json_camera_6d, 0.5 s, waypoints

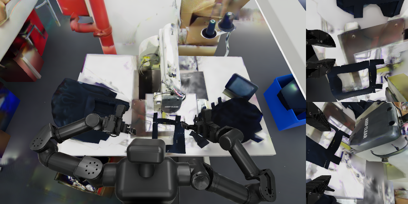R 234 122 1201, -45 -22 87, 89 -19 41, 105. L -136 197 1167, 38 32 87, 91 4 -41, 30. Camera 1260, 0 -51 -86
{"right": {"position": [0.234, 0.122, 1.201], "rotation": [-0.077, -0.955, -0.287, 0.892, -0.194, 0.409], "gripper": 0.105}, "left": {"position": [-0.136, 0.197, 1.167], "rotation": [0.168, -0.946, 0.276, 0.911, 0.043, -0.410], "gripper": 0.030}}

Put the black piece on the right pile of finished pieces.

{"right": {"position": [0.240, 0.227, 1.254], "rotation": [0.134, -0.967, 0.218, 0.960, 0.181, 0.215], "gripper": 0.105}, "left": {"position": [-0.136, 0.197, 1.167], "rotation": [0.169, -0.946, 0.275, 0.911, 0.043, -0.411], "gripper": 0.030}}
